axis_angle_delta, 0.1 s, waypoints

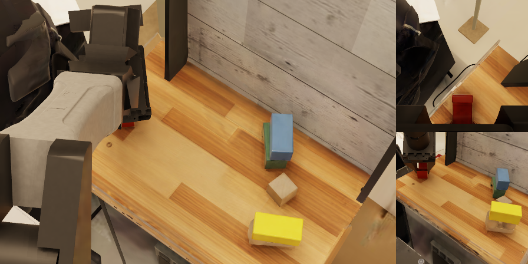R 274 176 20, 40 38 -83, 68 -73 0, 28. Camera -16 -172 819, 37 27 -89, 59 -81 0

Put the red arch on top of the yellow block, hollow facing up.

position: 0.2 -0.2 1.9; rotation: -0.24 -0.21 -0.95 0.4; gripper: 0.0
